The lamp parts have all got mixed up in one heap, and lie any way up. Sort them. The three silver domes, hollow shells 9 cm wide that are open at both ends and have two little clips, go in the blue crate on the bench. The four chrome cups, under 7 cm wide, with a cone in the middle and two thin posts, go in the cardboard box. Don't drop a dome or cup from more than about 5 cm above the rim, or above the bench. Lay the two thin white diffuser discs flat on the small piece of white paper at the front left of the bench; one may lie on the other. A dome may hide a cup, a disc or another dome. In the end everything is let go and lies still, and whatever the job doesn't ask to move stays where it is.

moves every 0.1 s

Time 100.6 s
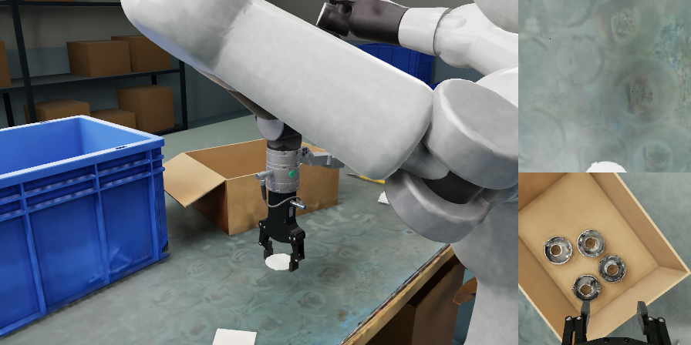C520 R524571542466594503509500600055e600516483 L508610428500600500571500430053e484503367

L473503443
L474505443e485516431
L474507443e488526426
L477510443
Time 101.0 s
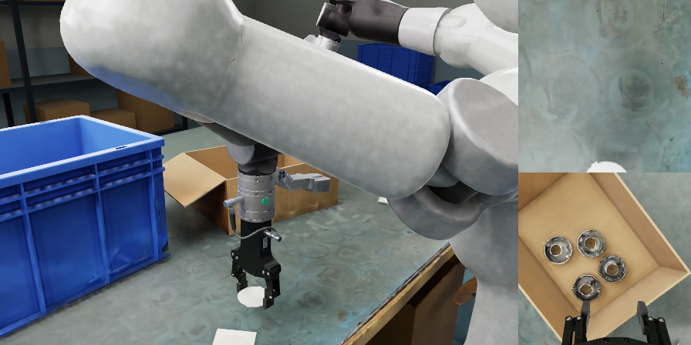C520 R524571542466594503509500600055e600516483 L496613404498600500570501429053e481509339

L480510450500500498500
L483511456
L490509470e511547448
L496507481501498498500
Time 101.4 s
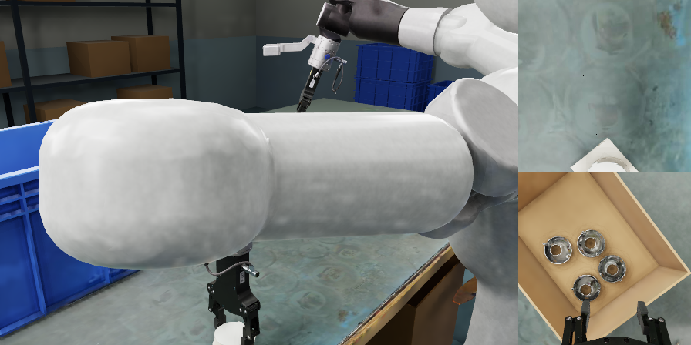C520 R524571542466594503509500600055e600516483 L489616389499600499570500429053e483526316

L498507491
L501510497
L501509499
L500506498e500508499
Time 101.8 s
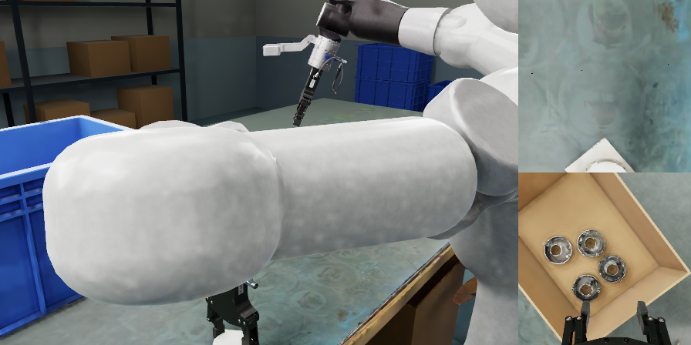C520 R524571542466594503509500600055e600516483 L489619387500600500570501429053e484529313

L500503499499500500514e500508498
L501503498500499499512
L500502498500500499508
hold
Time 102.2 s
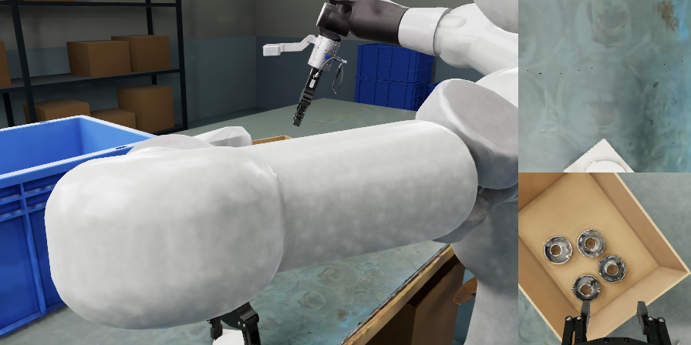C520 R524571542466594503509500600055e600516483 L489620387500600500570500429064e485531312

hold
hold
L500494500499500500505
L500488500500500500505
L489477508
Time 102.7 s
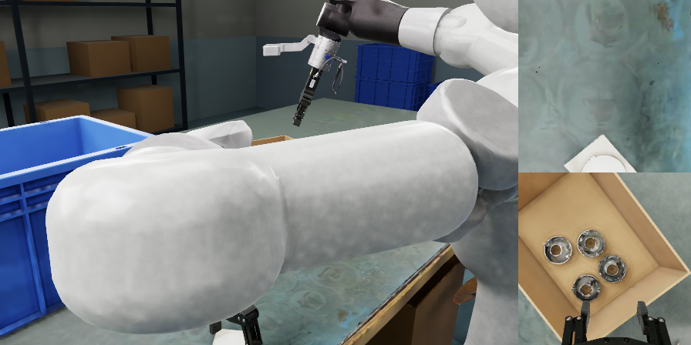C520 R524571542466594503509500600055e600516483 L489618387501600499570499429068e485531312

L481469514
L476466518
L477467517
L486481510
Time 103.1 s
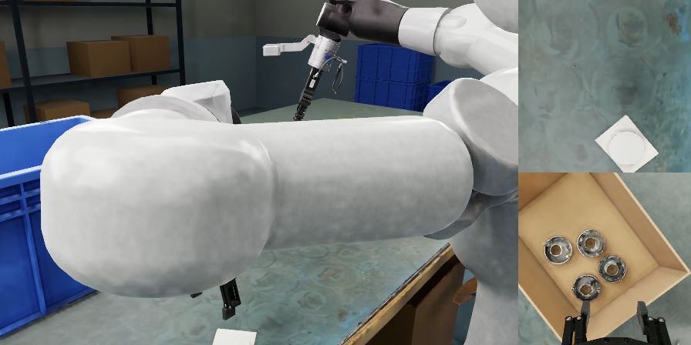C520 R524571542466594503509500600055e600516483 L481604393501600500570500429068e484526315

L494494503
hold
hold
hold
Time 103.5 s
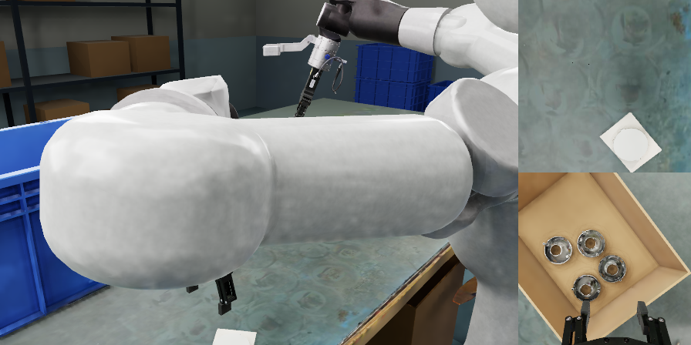C520 R524571542466594503509500600055e600516483 L480604393500600501570500429068e483525315

hold
hold
hold
hold
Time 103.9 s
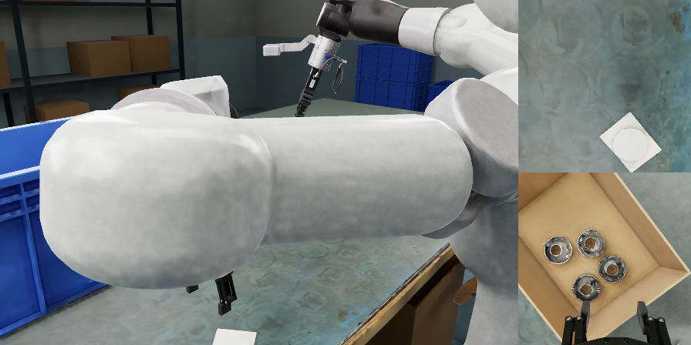C520 R524571542466594503509500600055e600516483 L480604393500600500570500429068e483525315

hold
hold
hold
hold
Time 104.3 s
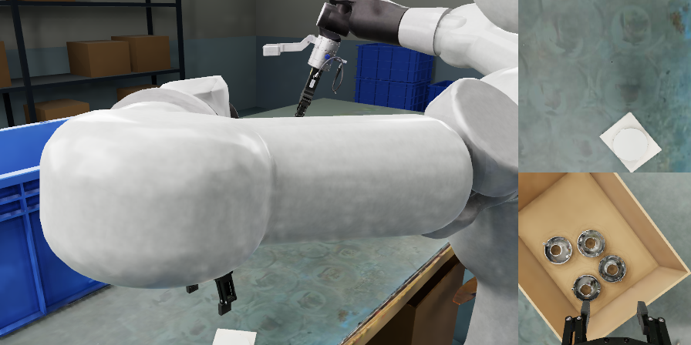C520 R524571542466594503509500600055e600516483 L480604393500600500570500429068e483525315

hold
hold
hold
hold
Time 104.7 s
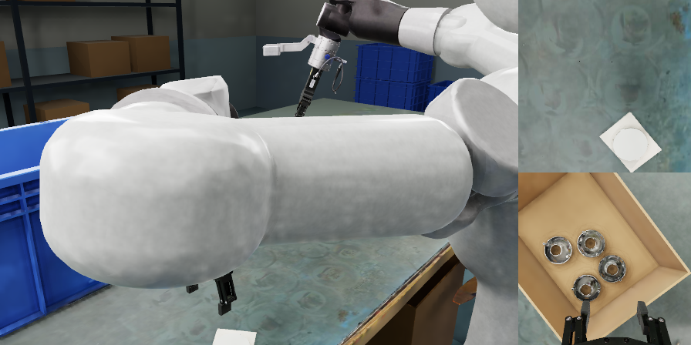C520 R524571542466594503509500600055e600516483 L480604393500600500570500429068e483525315

done
